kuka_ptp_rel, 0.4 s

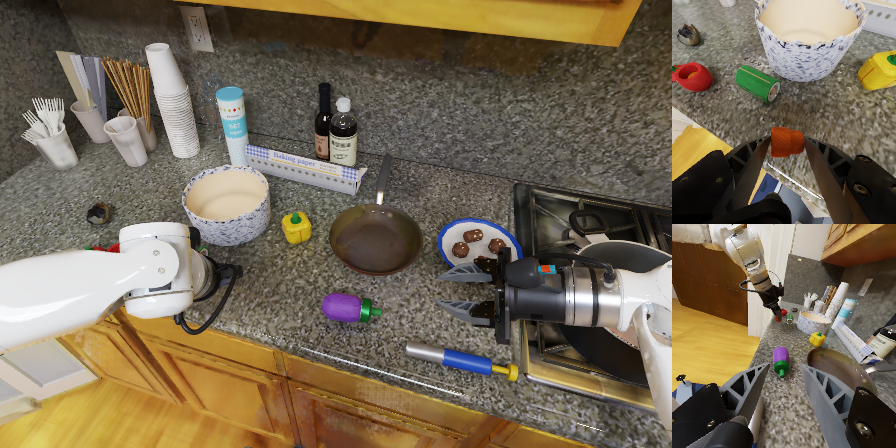R joints -50 -44 70 -85 31 13 84, 457 -104 164, 10 93 -34, 99 -5 15, 36. L joints -37 -19 40 -123 -150 10 72, 455 313 59, 50 21 -84, 38 -92 0, 40. Camera 87 -15 668, 68 15 -72, 21 -98 0

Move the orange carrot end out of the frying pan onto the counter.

R: GRIP(35.7)
L: PTP_REL {A1 -0.13, A2 1.49, A3 0.48, A4 -0.30, A5 0.62, A6 0.90, A7 -0.04}
L: GRIP(0.4)
